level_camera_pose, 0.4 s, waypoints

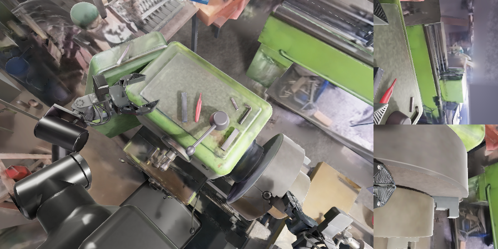R 372 791 -26, 11 76 64, 86 24 -44, 0. L -110 660 341, 85 28 45, 47 0 -88, 103. Camera 794, 0 96 30, 100 0 0
R593698243511576564586524456000 L472665335585528545547500412103

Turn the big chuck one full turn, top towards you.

R586706236512575565587524457000
